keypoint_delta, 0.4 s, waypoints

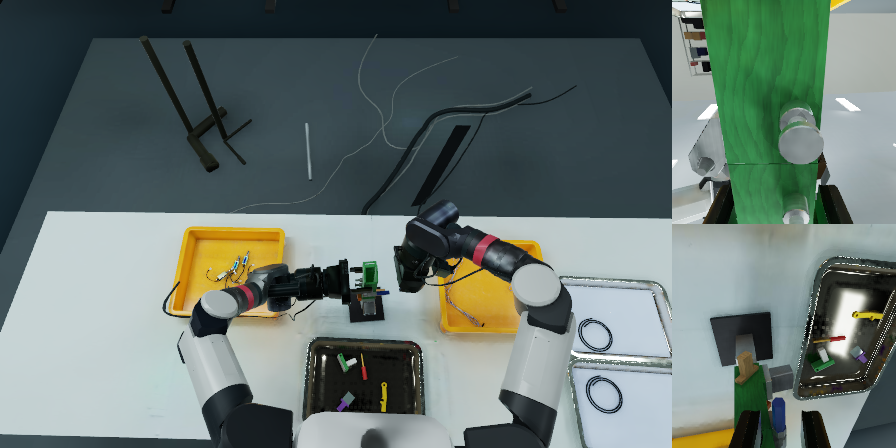R 160 1056 354, -16 95 -26, 7 -25 -97, 21. L 70 1058 367, 100 0 7, -7 -2 100, 43. Camera 1309, -2 89 45, 100 2 0

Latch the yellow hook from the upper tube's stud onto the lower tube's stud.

R500500500500499496500501504 L479501498500501504501501495
